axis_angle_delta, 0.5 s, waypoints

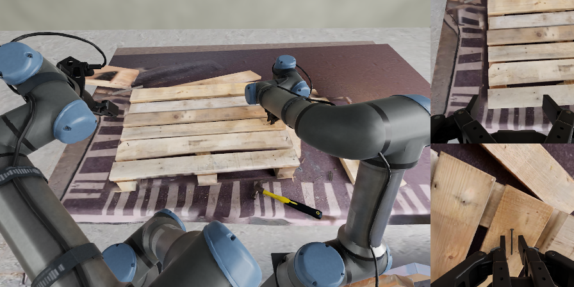R 640 -268 127, 0 0 -100, -88 -47 0, 20. L 377 355 417, 48 3 -88, 3 -100 -2, 88. Camera -130 -6 894, 64 1 -77, -1 -100 -2

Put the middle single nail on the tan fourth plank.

right position: -2.8 -1.6 5.1; rotation: -0.42 0.88 -0.24 0.2; gripper: 2.0
